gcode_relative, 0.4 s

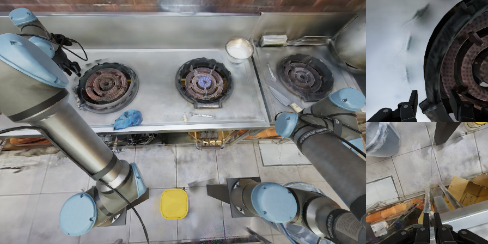R 281 -518 88, 0 0 -100, 29 96 0, 10. L 662 555 71, 0 0 -100, -22 -98 0, 50. Camera 73 3 768, 37 -5 -93, -5 -100 3

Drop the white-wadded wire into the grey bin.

T1 G91 G1 X-71.0 Y-72.3 Z-50.9 A-0.1 B-0.3 C0.9 S0.0
T2 G91 G1 X0.0 Y0.0 Z0.0 A0.0 B0.0 C0.0 S50.3
